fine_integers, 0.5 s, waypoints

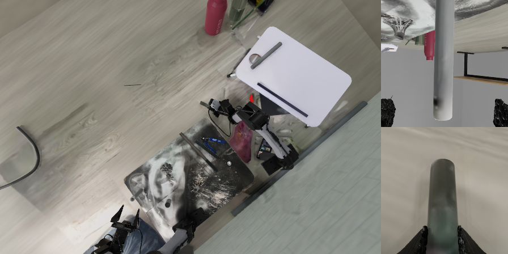R 501 -191 32, 67 38 -64, 47 -88 -3, 24. L 258 488 408, 60 -67 -45, 74 67 -1, 78. Camera 374 56 1330, 6 -4 -100, -56 -83 0
50094,-19148,3172,-25703,-6222,-12003,2388,25820,48778,40767,8373,19028,-5291,7820

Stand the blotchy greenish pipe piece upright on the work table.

59730,-17721,17663,-26176,-670,-8195,0,25807,48782,40744,8367,19032,-5291,7830
